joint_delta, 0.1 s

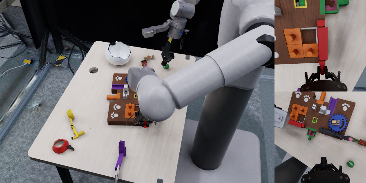R joints 49 58 -87 -125 106 38 -45, 281 -123 152, 21 28 -94, 51 -85 -14, 0. L joints -70 38 116 -99 -56 57 -8, 304 155 43, 0 -1 -100, -98 -20 0, 13. Camera 167 853 984, 17 -67 -72, -97 -24 0

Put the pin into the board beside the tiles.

L497496500504500499491513
